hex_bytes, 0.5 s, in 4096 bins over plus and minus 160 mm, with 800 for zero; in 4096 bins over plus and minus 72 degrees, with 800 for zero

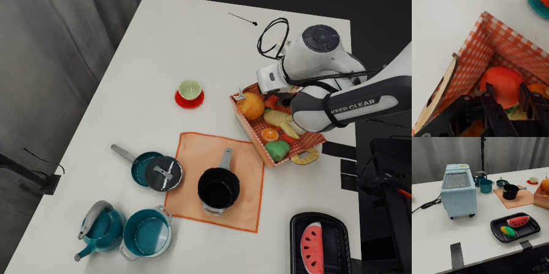R 209 702 492, -5 97 25, 86 17 -49, 33. Camera 775, 0 89 46, 100 0 0

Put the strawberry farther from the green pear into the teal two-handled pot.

70877A3E78037EE830FEB
